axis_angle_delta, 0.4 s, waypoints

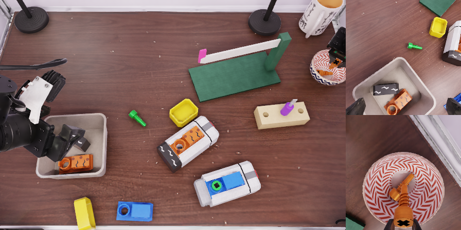R 464 -456 100, 16 -11 -98, -62 -79 -1, 21. L 229 225 208, 50 -39 -77, -55 -83 7, 94. Camera 3 0 723, 43 0 -90, 0 -100 0

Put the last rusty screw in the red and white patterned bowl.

right position: 0.7 -0.6 -0.9; rotation: -0.77 -0.64 0.00 2.0; gripper: 0.0
left position: 0.0 0.0 0.0; rotation: 0.83 0.14 -0.54 0.1; gripper: 9.4
